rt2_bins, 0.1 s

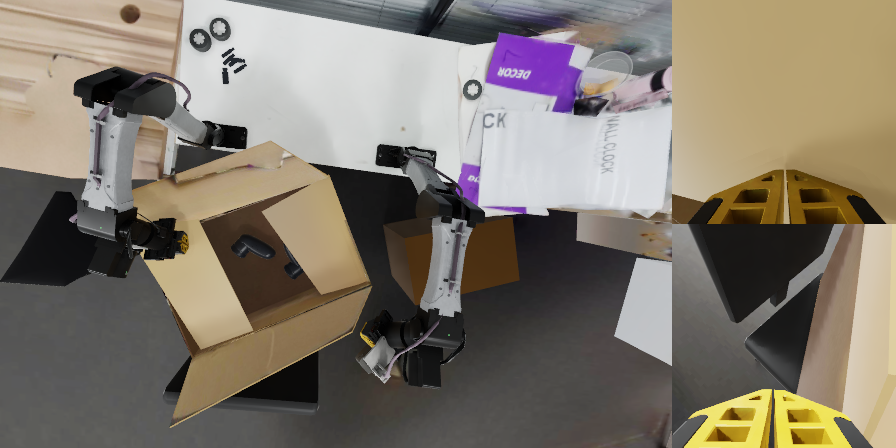R -484 -191 273, -45 55 -70, 74 67 5, 0. L -321 314 174, -38 -27 -88, 91 7 -41, 0. Camera -115 -35 942, -13 -7 -99, 11 -99 6

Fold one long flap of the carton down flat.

0 127 129 127 129 127 128 255 128 128 130 127 129 129 255
